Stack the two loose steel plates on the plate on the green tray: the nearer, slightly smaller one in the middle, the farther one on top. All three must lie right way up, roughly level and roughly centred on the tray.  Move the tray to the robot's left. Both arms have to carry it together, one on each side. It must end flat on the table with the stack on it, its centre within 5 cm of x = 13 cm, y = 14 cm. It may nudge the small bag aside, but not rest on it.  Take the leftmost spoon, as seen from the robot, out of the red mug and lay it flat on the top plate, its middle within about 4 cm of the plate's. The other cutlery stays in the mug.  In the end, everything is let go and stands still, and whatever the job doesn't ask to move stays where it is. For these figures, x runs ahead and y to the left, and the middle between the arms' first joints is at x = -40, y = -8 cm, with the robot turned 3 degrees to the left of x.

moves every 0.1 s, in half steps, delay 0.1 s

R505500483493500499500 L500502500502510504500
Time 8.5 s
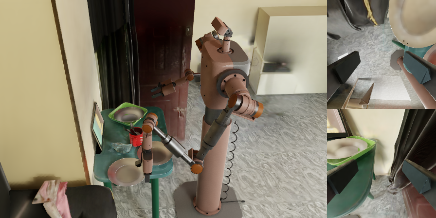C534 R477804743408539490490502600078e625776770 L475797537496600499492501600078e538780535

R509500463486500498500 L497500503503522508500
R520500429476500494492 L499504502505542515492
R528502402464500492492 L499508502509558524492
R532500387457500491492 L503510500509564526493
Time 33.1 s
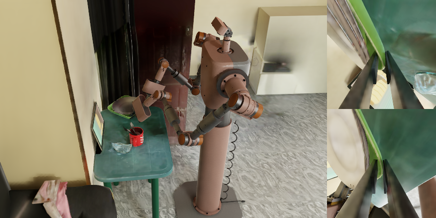C534 R467795703456585472576552539008e550794741 L445796667442576531534556424011e523768575

R491394489 L496396489
R491410474 L498412472
R490426460499502502492e420464475 L499428456499500502490
R491454434499500502492e443470474 L500454428497498500490
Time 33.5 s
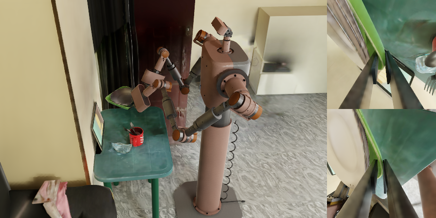C534 R467777698456585472575552540008e533788733 L444777661442575531534557425011e517763571

R492472416 L501474408499496502490
R494488401499498502492 L502490395
R492496394497498500492e482482460 L501498387499496502490e507518410
R493498390498498499492e477478466 L502500382
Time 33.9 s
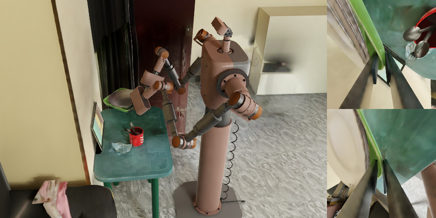C534 R466774678456585470573553543008e527783725 L444774640440575528536557426011e517765558

R492498391500498500493 L502500382497496500490
R492498391500498500493 L502500382497496500490
R493500390498498499493 L502500382499496502490
R493498390498498499493e470468468 L502500382499496502490e536518425
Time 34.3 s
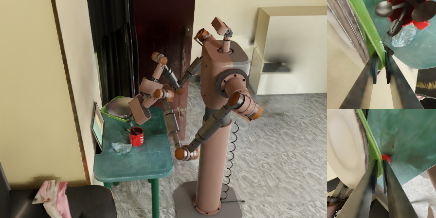C534 R465774654457585468571553546008e523778716 L445774616439575526539557428011e521768540

R493498393e461464474 L502500382497496500490e538514427
R490498393499498502493 L504500384497496500490
R492498391499498502493 L502500382497496500490
R492498391500498500493 L502500382499496502490
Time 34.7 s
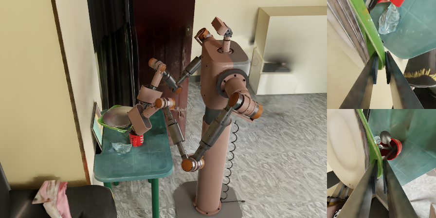C534 R464774631459585466570553548008e516770708 L445774592438575523542556429011e529770524

R490498393500498500493e417422494 L504500384499496502490
R491510407500496500493 L509512393497494500490
R493520420502494501493 L512524404497492500490
R500542439502492501493 L525546426497492500490
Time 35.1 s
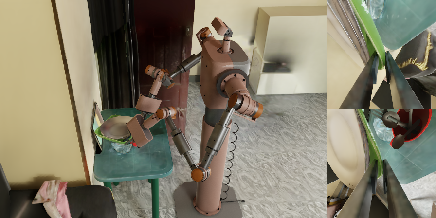C534 R464776610461585464568553551008e506759706 L447776570437575520546557432011e540770510

R504560456500490503493 L533562441497490500490e577520458
R511578472500490500493 L540580458497486500490e582530473
R513590482500488500493 L546592469497486500490
R515594483498488499493 L549596474498486499490
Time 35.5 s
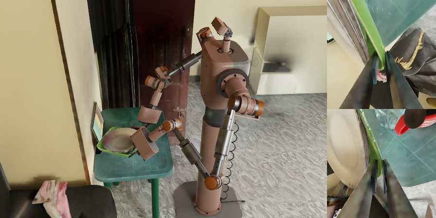C534 R467791602464584460561554559008e505759707 L454791561435574513553558438011e556776504

R516594485500488497493e540548506 L548598473497486497490
R512584486498490499493e541544502 L542588476497488497490
R511578488498492499493 L538580481496490499490
R505562491 L527564487497494500490
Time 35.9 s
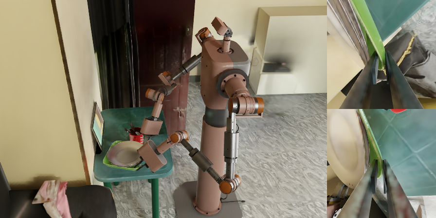C534 R470809599469584456554554565008e512767709 L462808556434575506559557443011e572782505

R501548496500500497493 L519552493e535502493
R498530499 L511534494e515496489
R496520502e514512499 L504522495
R495512503e513510498 L501514498
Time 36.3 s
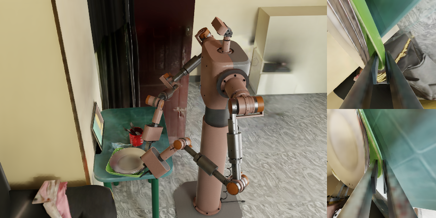C534 R471816598470585456553553566008e514769709 L465816555434575505561558445011e578783505

R495508503 L501508498
R493504502 L501504498
R493500502
R495500503
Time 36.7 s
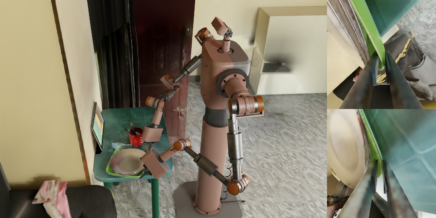C534 R471817598470585456553553566008e515770709 L465817555434575505561558445011e579783505

R495500503
R495500503
R493500505
R493500502
R493500502
R496500505500504500514 L503502497496502499514
R496502507500504500507 L503502497496502499507
R496500507 L504500498
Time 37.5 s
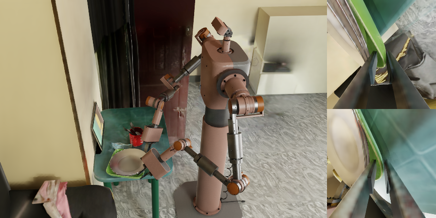C534 R470817599469585457556553564016e515770709 L465818554435576503561555442019e579783505

R500496503 L503496500
R506482508 L511486499501500498500
R511470515 L520478499501500496500
R512468516 L521474500501500493500
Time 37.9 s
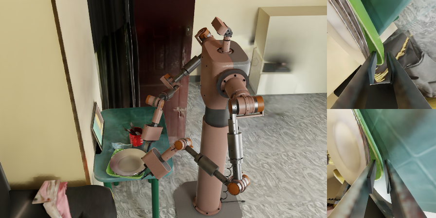C534 R471814600469584456555553564014e515771711 L468816554436577504561554442017e576779501

R510468516 L520474499500500494500e405364360
R514478518 L502470510501498490507
R518486519 L495472503492504482507e406436468
R533482535 L470446543502496480514
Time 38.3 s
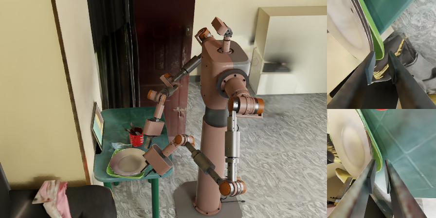C534 R474809604469584456555554564014e514772715 L469810555443582503567549444024e560767492

R548478548 L458430569506490476512
R546480559493502508509 L452430594506488484509
R540484567489504512509 L452438609504488495506
R531494580484508518519 L465450616504488495505e414524640
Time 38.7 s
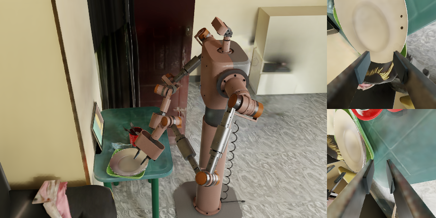C534 R483804616464581454554559561023e518779726 L461798572453588501578541452042e537767509

R524498585480510523517 L476454618504488495500e430522649
R521504588480510525521 L495456624507488492500
R521502585479510524517e607556615 L508456624505488488500
R522504584480508523519e625550610 L512464620503490487500
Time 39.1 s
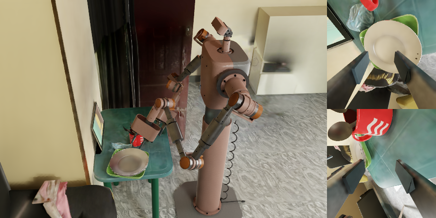C534 R487804633447565446546576547057e531788748 L459789595459591499585537462045e523768537

R522504584480510523515 L512472617503492487500e466480627
R515504561485508517509 L510490604502494491500e483486605
R511506542494504510506 L509504593502496494500
R507502519e553508515 L507508565
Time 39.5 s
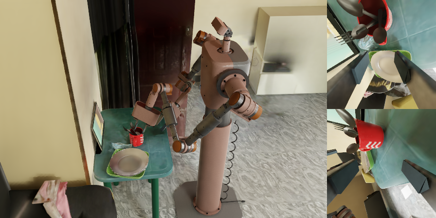C534 R490804646436552443538586535077e549794765 L462787617467594499589531467045e517765558

R502500504e544510496 L504506544
R500502500 L503502521
L500500506
hold
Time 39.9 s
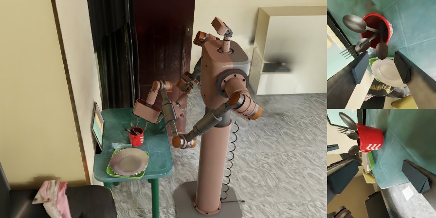C534 R490804647436551443538586535077e554794766 L463788623467594499589531467045e517765564

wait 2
L497512503
L493524505
L490534502
L489540501
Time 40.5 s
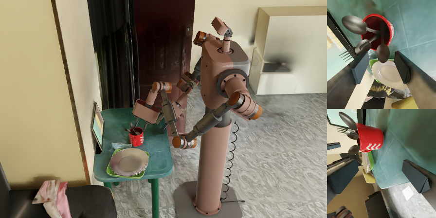C534 R490804647436551443538586535077e554795766 L461792624467594499589531467045e518765563

L490534499
L493526499
L496518499
L497512500
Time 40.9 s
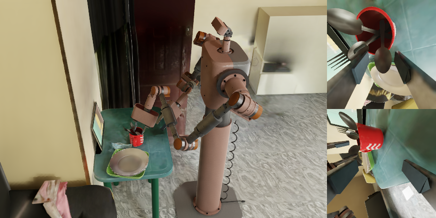C534 R490804647436551443538586535077e554795766 L459797624467594499589531467045e519767562

L497506500497500500460
L500502500497500500460
L500500500500500500475
L500500500500500500478
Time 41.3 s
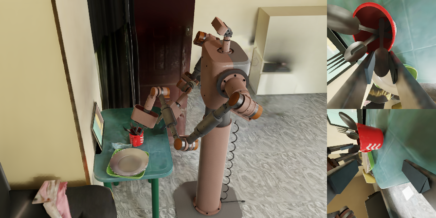C534 R490804647436551443538586535077e554795766 L459799623467594498589531467023e519767562

L500500500500500500478
L500500500500500500478
L500496497
L501490496
L502476486
L500462476
L502446464
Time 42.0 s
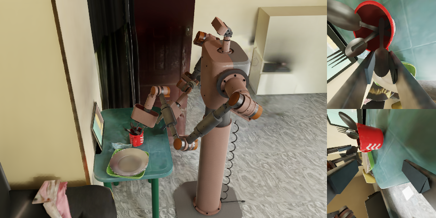C534 R490804647436551443538586535077e554795766 L459794621467594497589531467023e518766561

L503432457
L501426453
L501426450503500500490
L497448446514496493490e485480450
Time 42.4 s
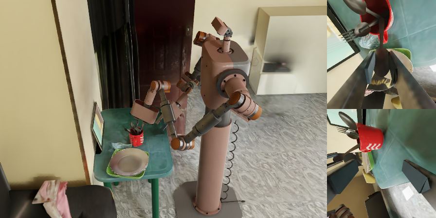C534 R490804647436551443538586535077e554795766 L460780611467594498589530467023e515762555

L492470440523492489490e494490434
L484496430536488484490
L481516428545486479490
L482528426548484476490
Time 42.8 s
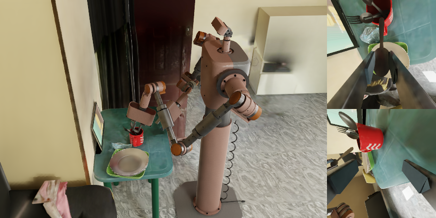C534 R490804647436551443538586535077e554795766 L458777598478595520594526480023e517763544

L480530426547482474490e540526436
L480542429544484477490e540524442
L481552430540486479490
L484564433537486479490
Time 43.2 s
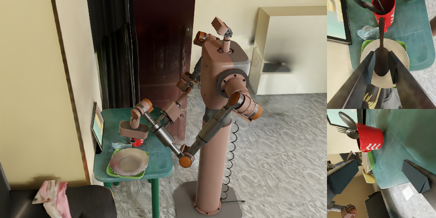C534 R490804647436551443538586535077e554795766 L454786584490587548599514496023e525769533

L485572436536488481490
L486574440531488482490
L486570443529488483490
L489552458522492487490
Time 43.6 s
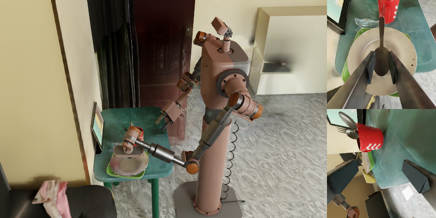C534 R490804647436551443538586535077e554795766 L451801572496574567600501505023e530772527

L493532472515494489490
L496514486507496495490
L498504496
hold
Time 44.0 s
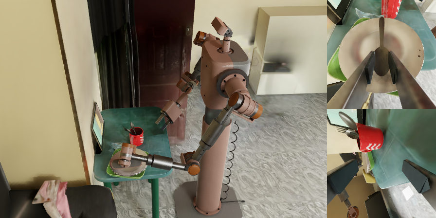C534 R490804647436551443538586535077e554795766 L450805568497570571600496508023e531771525

hold
hold
L500512500501500498490
L500524503504500498490
L502534504
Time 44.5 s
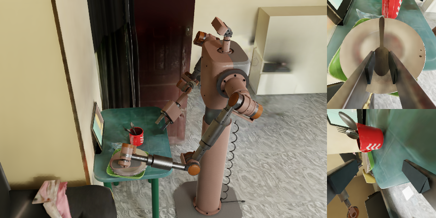C534 R490804647436551443538586535077e554795766 L450807567497569572600496508023e531772526

L503540503504500498490
L502530501
L500518500
L502508501501500498520
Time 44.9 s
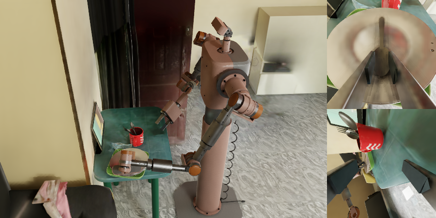C534 R490804647436551443538586535077e554795766 L450814568498568573600495508023e532772526

L502502501501500498520
L500500500500500500513
hold
hold
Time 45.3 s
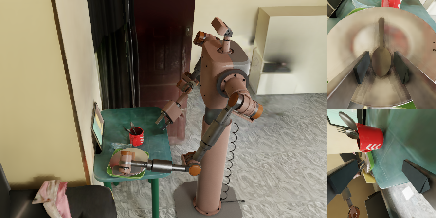C534 R490804647436551443538586535077e554795766 L450814568498568574600495508042e532772526

hold
L500492497
L500482494
L500462484
L500446476
L498428463499500502514
L499416456500500500514
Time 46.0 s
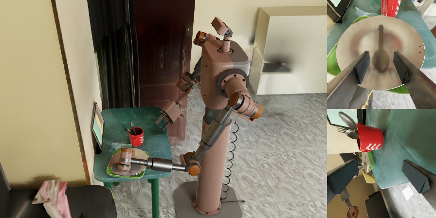C534 R490804647436551443538586535077e554795766 L451804564498568574600494508053e531770523

L499428462502500501509
L500444470500500503506
L500470484
L500494494
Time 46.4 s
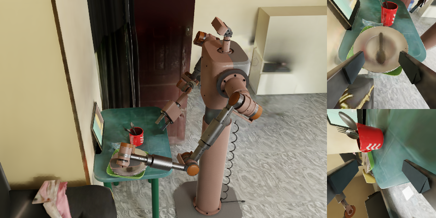C534 R490804647436551443538586535077e554795766 L451792557497567574600496508061e529766519

L500500500
hold
hold
hold
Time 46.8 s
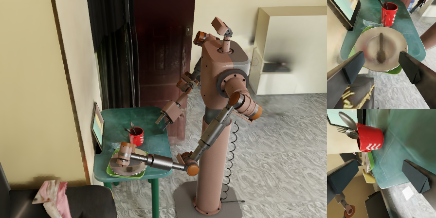C534 R490804647436551443538586535077e554795766 L451792557497567574600495508061e529766519

hold
hold
hold
hold
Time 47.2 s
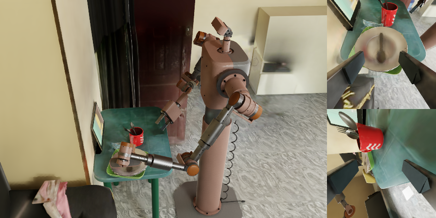C534 R490804647436551443538586535077e554795766 L451792557497567574600495508061e529766519

hold
hold
hold
hold
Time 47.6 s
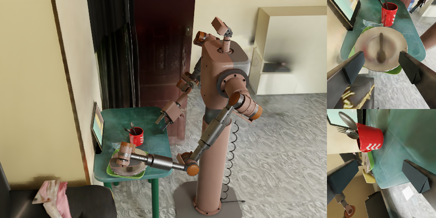C534 R490804647436551443538586535077e554795766 L451792557497567574600495508061e529766519

done
